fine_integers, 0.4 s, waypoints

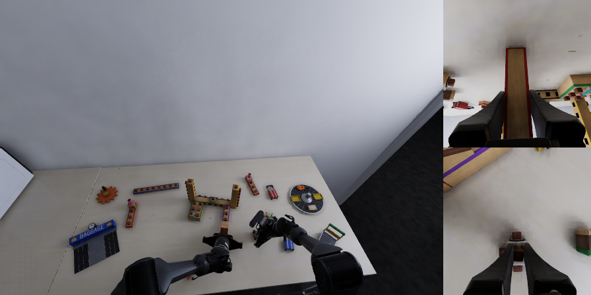R 281 -204 46, 25 28 -93, 73 -68 0, 13. L 253 -32 83, 59 -11 -80, 18 98 0, 31. Camera -40 7 971, 69 -4 -72, -3 -100 2
28058,-20377,4649,-26911,-11769,-5260,1269,25277,-3249,8294,2185,24841,-794,3122

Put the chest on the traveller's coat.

25812,-19575,4661,-26559,-12131,-4117,0,25497,-3588,8483,2117,24820,-925,1816
